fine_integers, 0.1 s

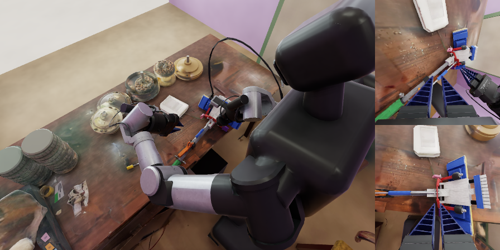R 310 -120 98, 51 -4 -86, 10 -99 11, 14. L 409 54 113, -12 -66 -75, -16 -73 67, 23. Camera 49 386 910, 37 -39 -85, -72 -69 0
31046,-12018,9836,29521,1844,8026,1390,40884,5377,11267,24009,-2472,-697,2275

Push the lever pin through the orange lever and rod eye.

31053,-12012,9846,29522,1845,8031,1375,41973,6114,11370,24404,-35,-1109,2360
